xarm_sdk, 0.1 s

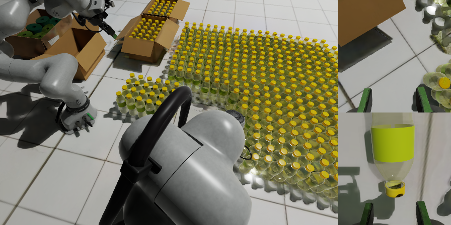R 325 -363 91, -1 -1 -100, 60 -80 1, 52. L 345 443 380, 47 2 -88, 1 -100 -1, 52. Camera -87 -467 953, 41 43 -81, 72 -69 0
right.set_servo_cartesian([324.9, -362.8, 91.4, 179.7, 0.6, 36.7])
right.set_gripper_position(483)
left.set_servo_cartesian([344.7, 442.9, 380.4, -179.3, -28.2, 0.4])
left.set_gripper_position(490)

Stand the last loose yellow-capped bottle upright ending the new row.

right.set_servo_cartesian([324.1, -364.6, 93.2, 179.7, 0.2, 36.5])
right.set_gripper_position(486)
left.set_servo_cartesian([349.6, 438.2, 381.6, -179.4, -28.7, -0.6])
left.set_gripper_position(487)
